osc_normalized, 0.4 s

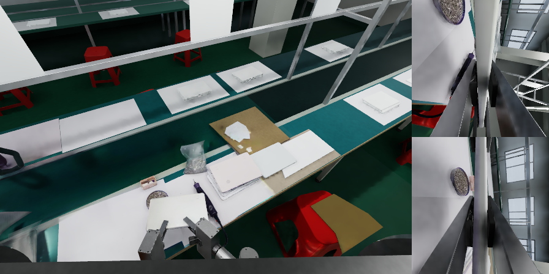R 338 53 159, 68 68 -28, 34 4 94, 10. L 325 142 160, 92 -21 -33, 34 4 94, 10. Base. Camera 60 -2 1017, 66 -3 -75, -2 -100 2

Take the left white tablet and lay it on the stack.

[0.002, -0.007, -0.004, -0.015, -0.004, 0.001, 1.00, 0.000, -0.004, 0.002, -0.013, 0.003, 0.003, 0.21, 0.000, 0.000, 0.000]
